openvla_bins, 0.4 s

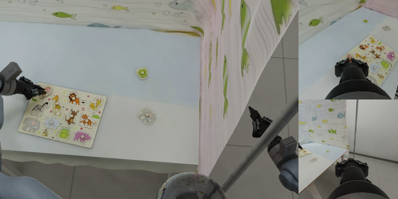R 361 32 1420, -33 -69 65, 94 -31 15, 0. L -414 -33 1551, 41 8 91, 58 74 -33, 11. Camera 1425, 0 -41 -91

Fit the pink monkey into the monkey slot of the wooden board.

128 128 128 128 128 128 0 128 128 129 128 128 128 0
